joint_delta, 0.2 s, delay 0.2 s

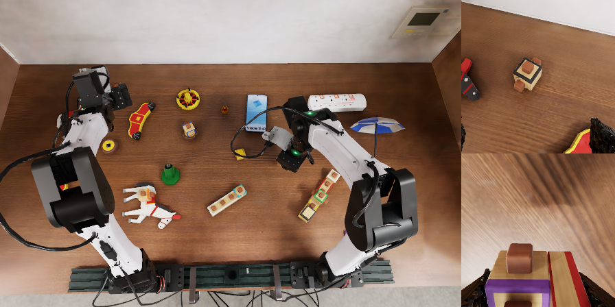R joints 13 103 74 -60 0 -39, 322 -170 74, 2 1 -100, 79 -61 1, 47. L joints 14 116 81 -4 0 -1, 540 389 124, 75 19 -63, 25 -97 1, 85. Camera 14 29 860, 39 -2 -92, -2 -100 1

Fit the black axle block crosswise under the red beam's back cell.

R390429503466501393454 L500500500500500500501
